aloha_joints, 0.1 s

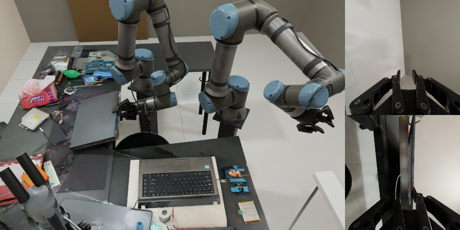R joints -15 -103 -141 -94 45 74, 345 -238 74, 53 -81 -24, 13 -20 97, 35. L joints -32 -95 -100 -220 -134 46, 192 685 286, -39 72 -57, -26 51 82, 38. Camera 1110 499 1056, -63 -34 -70, -47 88 0
[-0.560, -1.651, -1.744, -3.832, -2.333, 0.796, 0.44, -0.261, -1.804, -2.462, -1.645, 0.792, 1.293, 0.40]

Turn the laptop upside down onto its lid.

[-0.560, -1.651, -1.744, -3.832, -2.333, 0.796, 0.44, -0.290, -1.689, -2.475, -1.643, 0.789, 1.209, 0.00]
